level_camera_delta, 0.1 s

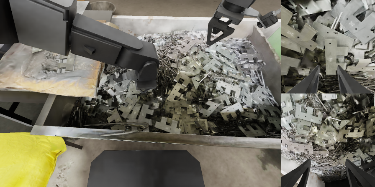R 236 257 369, -7 100 5, -52 1 -85, 65. L 6 421 277, -7 100 6, -16 -7 99, 33. Base. Camera 503, 0 86 51, 100 0 0

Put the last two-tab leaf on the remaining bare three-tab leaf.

R500500500500500500501 L499499503501499500501 B500500500
